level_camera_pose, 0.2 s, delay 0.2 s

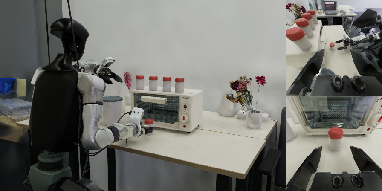R 3 375 1214, 45 21 87, 89 1 -47, 68. L -131 180 1336, 72 41 -56, -60 -1 -80, 62. Camera 412, 0 18 98, 100 0 0
R501594554545521587589501453068 L467545584572541444440499420062

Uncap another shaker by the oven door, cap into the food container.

R506597563546522586588501453067 L467545584572541444440499420063
